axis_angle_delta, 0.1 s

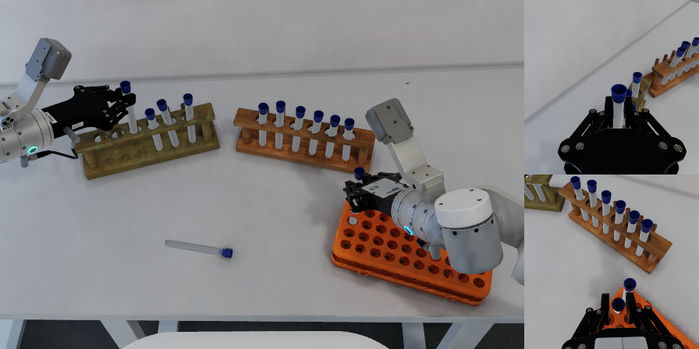R 517 -111 122, 67 34 -66, 45 -89 0, 20. L 655 245 166, 65 -70 -30, -73 -69 1, 12. Camera 24 7 878, 56 3 -83, 1 -100 -3

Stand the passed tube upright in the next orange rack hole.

right position: 0.2 0.3 2.3; rotation: -0.14 -0.51 -0.85 0.6; gripper: 2.5
left position: 0.1 -0.2 3.1; rotation: 0.21 -0.90 0.39 0.5; gripper: 0.0
